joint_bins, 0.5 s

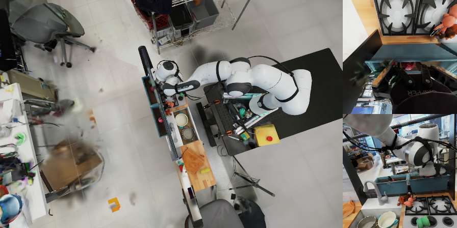R joints -31 73 5 -57 15 151 -45, 765 -376 259, 42 0 -91, -4 100 -1, 58. Camera 721 45 1360, -4 -15 -99, -96 27 0

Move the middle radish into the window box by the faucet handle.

128 128 128 128 127 128 128 164
